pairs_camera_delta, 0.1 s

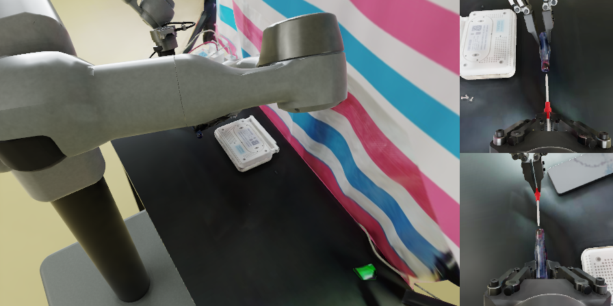R -94 -68 1074, -36 30 88, 88 -20 43, 17. L -153 -151 1151, 21 90 37, -91 32 -26, 6. Camera 867, 0 -64 -77

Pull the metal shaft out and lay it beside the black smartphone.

R: rotation rx=+0.0 ry=-0.1 rz=+0.0 grip=-17 | L: position x=+0 y=-7 z=+5 rotation rx=+0.2 ry=+0.1 rz=-0.3 grip=-6
